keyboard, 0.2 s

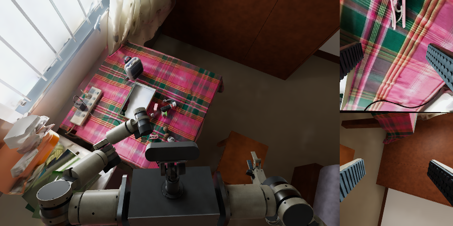R 458 1152 185, -3 39 92, -2 -92 39, 76. L -133 1189 320, -2 100 -6, -1 -6 -100, 76. Camera 1248, 1 93 36, 100 -1 0

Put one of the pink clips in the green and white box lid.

L> d31 r8 s5 i2 q4 j1
